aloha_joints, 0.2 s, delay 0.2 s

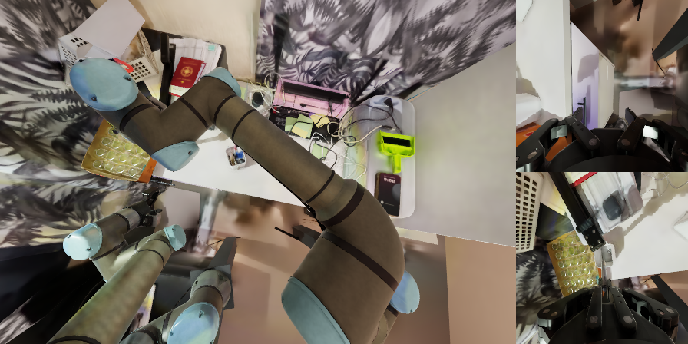R joints 131 -40 43 -111 -79 -100, 557 416 214, 10 34 -93, -58 -75 -33, 11. L joints 107 -72 144 -180 -103 -54, 387 498 -3, 35 -13 -93, -87 32 -37, 87. Camera 320 119 720, 18 -10 -98, -15 -99 7
[1.869, -1.261, 2.512, -3.148, -1.802, -0.949, 1.00, 2.278, -0.700, 0.746, -1.939, -1.375, -1.753, 0.12]

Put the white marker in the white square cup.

[1.869, -1.261, 2.512, -3.148, -1.802, -0.949, 1.00, 2.277, -0.692, 0.774, -1.978, -1.374, -1.754, 0.00]
